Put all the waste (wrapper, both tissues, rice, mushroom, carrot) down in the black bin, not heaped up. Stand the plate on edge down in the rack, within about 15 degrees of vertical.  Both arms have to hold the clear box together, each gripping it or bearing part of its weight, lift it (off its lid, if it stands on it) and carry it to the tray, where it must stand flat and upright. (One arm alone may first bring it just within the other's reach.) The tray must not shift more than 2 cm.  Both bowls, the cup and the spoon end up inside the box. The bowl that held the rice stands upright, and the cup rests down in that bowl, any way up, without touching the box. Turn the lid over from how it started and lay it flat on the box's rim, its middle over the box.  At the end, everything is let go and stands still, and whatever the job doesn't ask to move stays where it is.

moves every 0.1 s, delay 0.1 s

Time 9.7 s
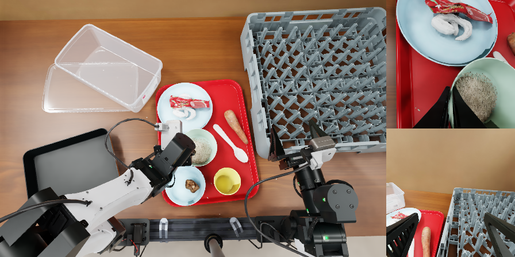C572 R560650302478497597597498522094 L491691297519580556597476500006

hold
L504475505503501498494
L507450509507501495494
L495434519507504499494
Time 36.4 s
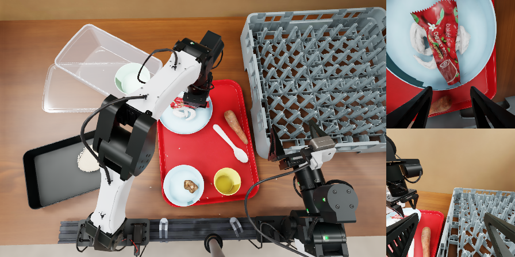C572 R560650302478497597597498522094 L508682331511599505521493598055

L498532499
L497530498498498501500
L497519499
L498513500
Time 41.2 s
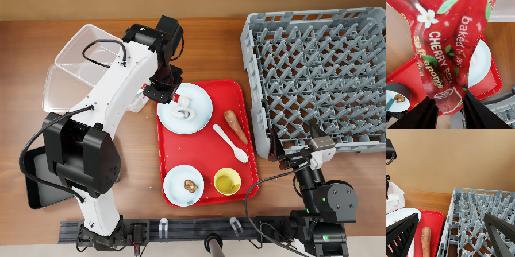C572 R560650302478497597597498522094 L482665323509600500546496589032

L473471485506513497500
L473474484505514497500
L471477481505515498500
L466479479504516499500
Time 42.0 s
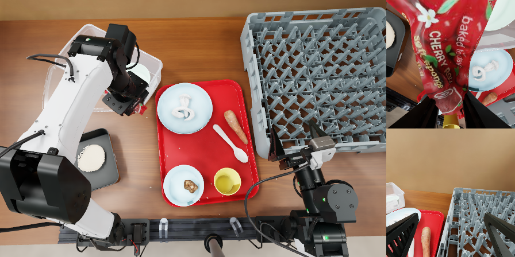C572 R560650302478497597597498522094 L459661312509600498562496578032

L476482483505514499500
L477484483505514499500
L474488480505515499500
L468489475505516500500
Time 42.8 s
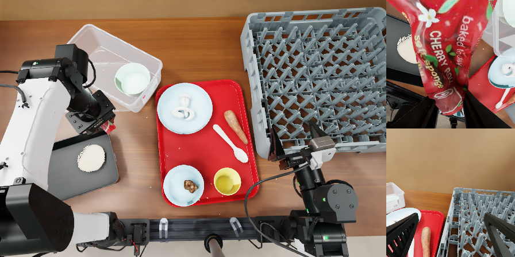C572 R560650302478497597597498522094 L440662299510599496576496565032

L477491482505514501500
L477493482505515502500
L475496479505516502500
L468498475505516503500
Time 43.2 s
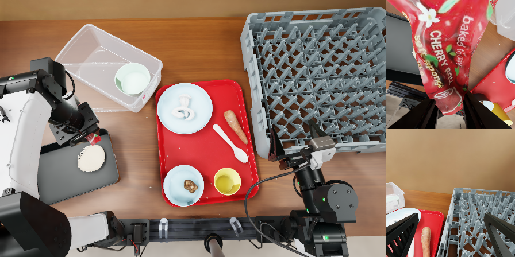C572 R560650302478497597597498522094 L431664292510599494581495558032

L476496483506515503500
L477498484506516503500
L475501482505516503500
L470504476504517504500
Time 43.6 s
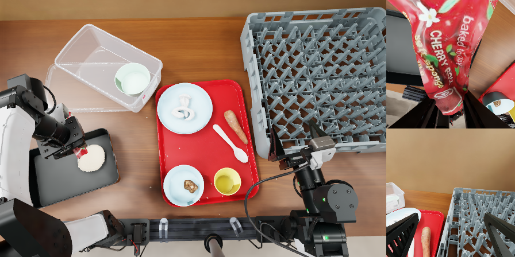C572 R560650302478497597597498522094 L422667284510599493587495550032

L478500483505515504500
L480503483505516504500
L478508483505516504500
L474513478503516504500
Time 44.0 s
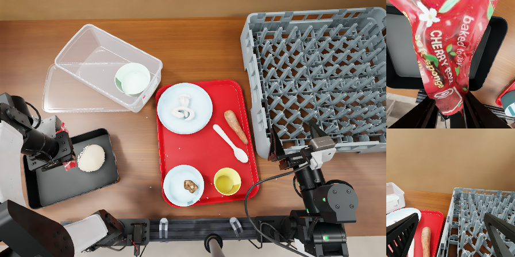C572 R560650302478497597597498522094 L414672277508599494591495541032

L481507484503515503500
L486512487502515502500
L489521489501516501500
L490528487499515500500
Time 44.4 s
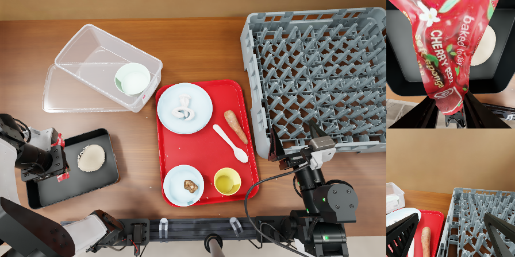C572 R560650302478497597597498522094 L409679272506600494595496531032

L493524489499514499500
L495520493500511500500
L495517497502509501500
L497516498502507501500
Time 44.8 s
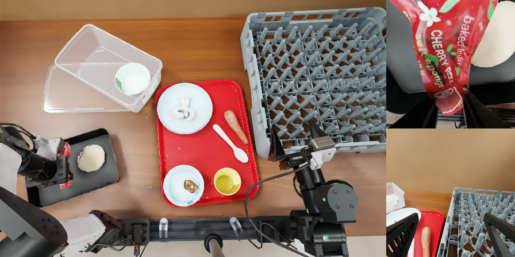C572 R560650302478497597597498522094 L407689269507599491597495522032

L497513499501506501500
L497510500501505501500
L496505501502504501500
L497503502502503501500
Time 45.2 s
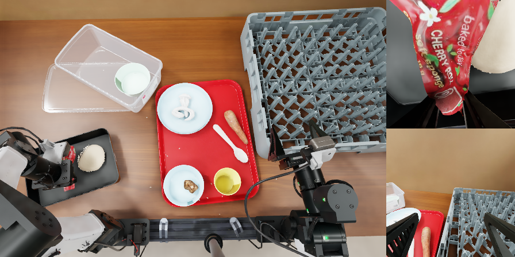C572 R560650302478497597597498522094 L407695267508599490598494518032

L496502503502502502500
L497504503502502502500
L497504502502502502500
L497504502502502501500
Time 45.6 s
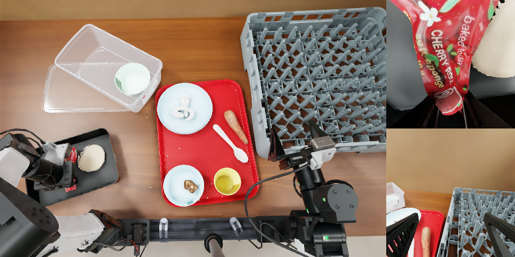C572 R560650302478497597597498522094 L407697267507599490598495518032

L497501503502502501500
L497498504502502501500
L497498503502502501500
L497498504502502501515
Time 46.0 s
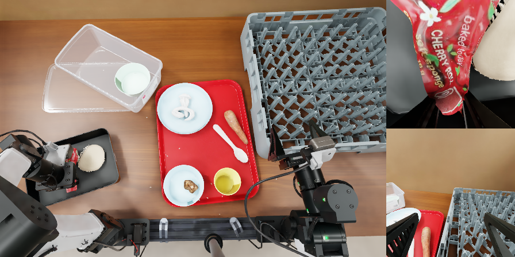C572 R560650302478497597597498522094 L407698267507599490598495518032

L497498504502502501515
L495498503502502502508
L495499503502502502500
L495499503502502502500
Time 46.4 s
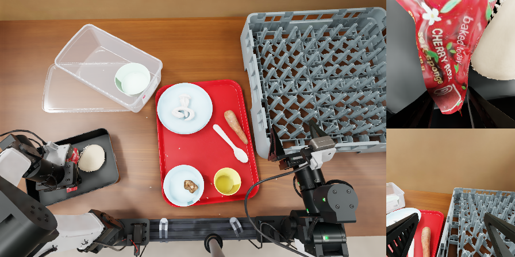C572 R560650302478497597597498522094 L408698267508599490598494518045

L495498503502501502500
L496498503502501502500
L496498503502501502500
L496498503502501502500
L496498503502501502500
L496498503502501502500
L496498503502501502500
L496498503502501502500
L496498503502501502500
L491475508505503505500
L486451514507505509500
L493430521508513510500
L499420530510521511500
L521428533508527508500
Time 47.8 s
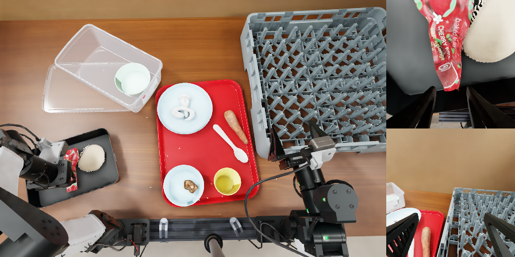C572 R560650302478497597597498522094 L408682269504599490600497509045

L535438535507528506500
L538453533507524505512
L534463530507519504512
L533469526506515503506
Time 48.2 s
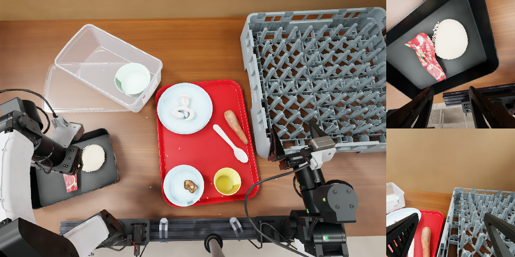C572 R560650302478497597597498522094 L421669278500600490598498479056

L525474521506510503500
L526478522505510502500
L531482523503511501500
L537484527502513501500
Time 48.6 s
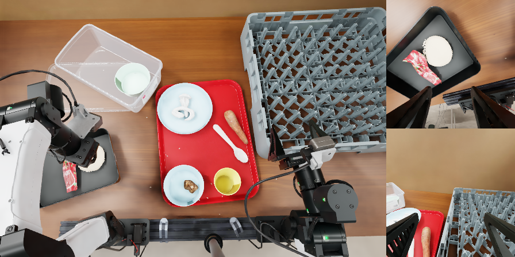C572 R560650302478497597597498522094 L431665284498600490594499465057

L527487521502509500500
L527485520503509500500
L532483522504511500500
L539482526505514500500
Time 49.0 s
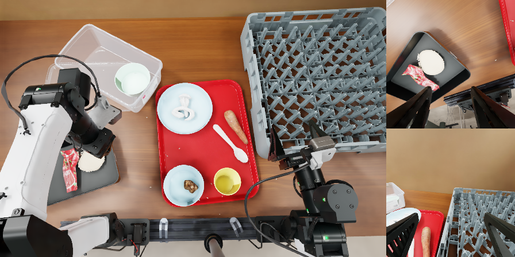C572 R560650302478497597597498522094 L441664290495599488588498453057

L530484520504510500500
L530486519504510500500
L534486521504511500500
L540486525504514499500
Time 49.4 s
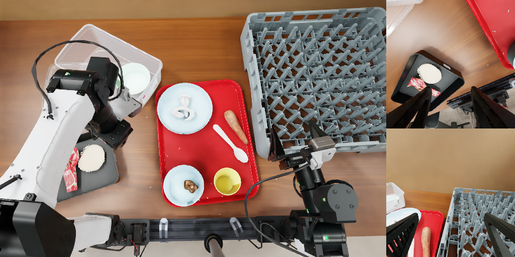C572 R560650302478497597597498522094 L451663297494599489581499441057

L530486519504510499500
L530488519504511499500
L534488521504512500500
L541489525504515500500
